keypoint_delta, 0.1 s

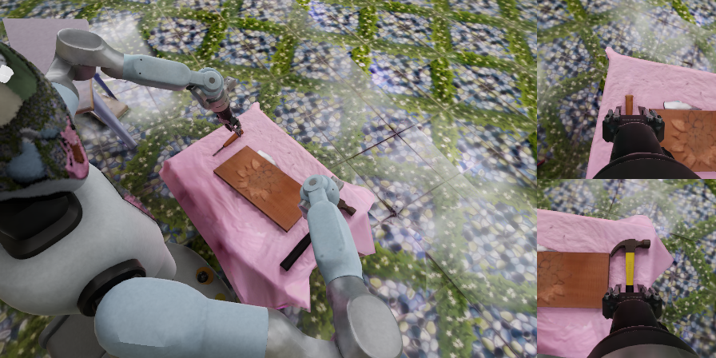R 164 957 412, 11 99 13, 76 0 -65, 48. L -134 955 820, 19 97 13, 76 -6 -65, 49. Camera 989, 0 85 53, 100 0 0

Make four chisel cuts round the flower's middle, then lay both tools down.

R502506500503500497496500503 L501505504496501503502500497
